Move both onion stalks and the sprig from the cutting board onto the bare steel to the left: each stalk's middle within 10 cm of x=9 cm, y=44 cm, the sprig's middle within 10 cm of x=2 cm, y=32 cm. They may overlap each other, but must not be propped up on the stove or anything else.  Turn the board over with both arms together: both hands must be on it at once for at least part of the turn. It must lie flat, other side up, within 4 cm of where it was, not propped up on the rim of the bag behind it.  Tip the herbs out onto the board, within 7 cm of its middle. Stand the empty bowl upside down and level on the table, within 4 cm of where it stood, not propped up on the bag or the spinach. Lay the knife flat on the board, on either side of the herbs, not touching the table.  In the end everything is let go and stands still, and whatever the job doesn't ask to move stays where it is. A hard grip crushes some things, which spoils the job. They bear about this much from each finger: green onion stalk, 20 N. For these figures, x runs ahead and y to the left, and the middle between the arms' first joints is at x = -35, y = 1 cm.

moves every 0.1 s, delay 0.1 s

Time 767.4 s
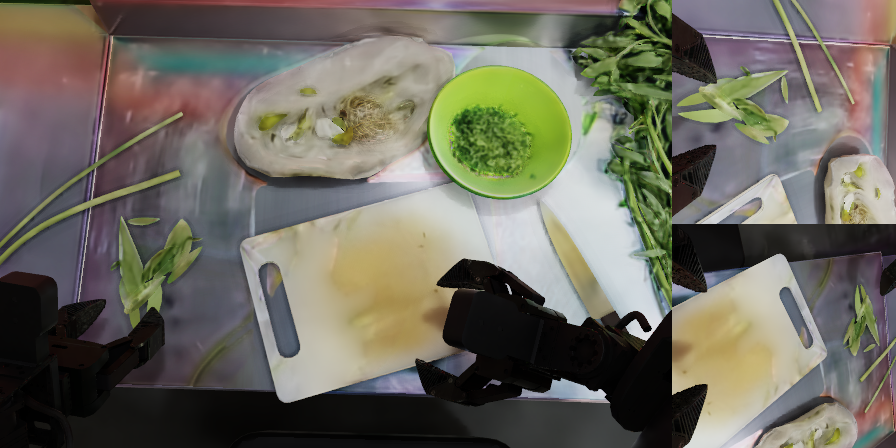C574 R521699276448583522525490596082e618638218 L442706282522579557597483485057e394607183

R468510492498483495493 L499475514500496483488
R467510493499483495495 L498478514499496483491
R468511491499484495495 L498479514499496484489
R468512489498485496500 L498479515500496485492
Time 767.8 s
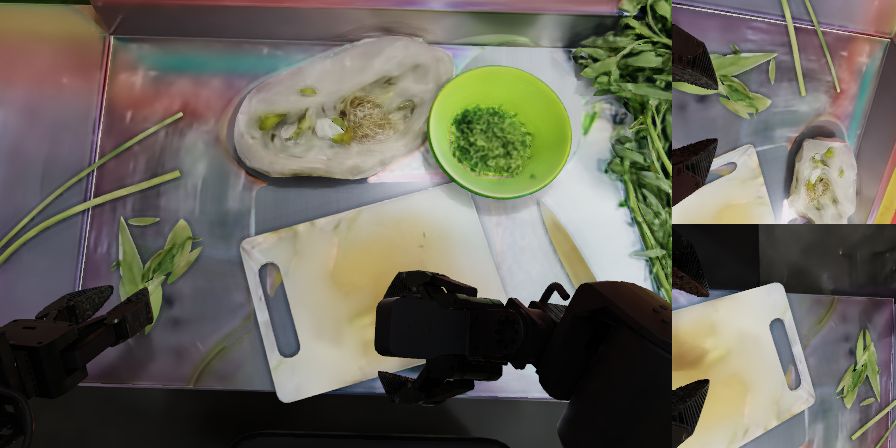C574 R509705271451587506501494600074e611639232 L444697287540573556590458491045e394605182

R477508493499490497500 L498486511500497491495
R480508494500491497500 L498488510500498492493
R481509491499491497500 L502487509500498490494
R481508491499491498500 L499487510500498492500
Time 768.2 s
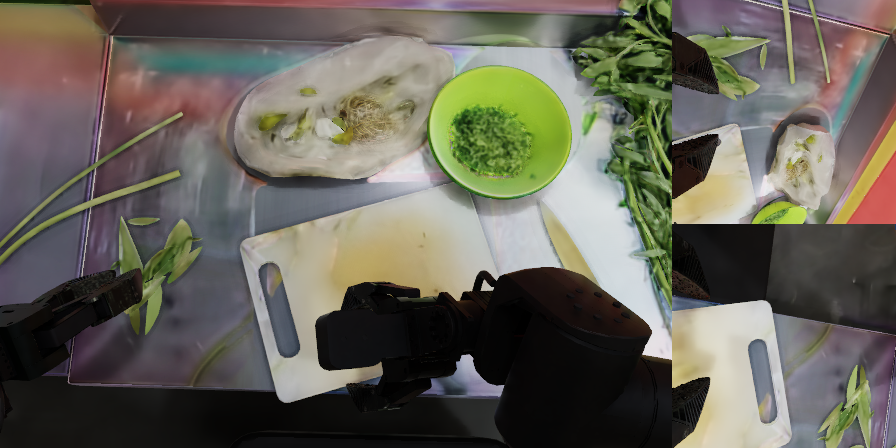C574 R500709268455589497487497599072e602639242 L444691290548567557583444495037e393605183

R484506494499493498500 L500490508500499493500
R487505496499494498500 L499491507501499495500
R489504497500495499500 L499494505500499497500
R492503497500496499500 L500494505500499497500
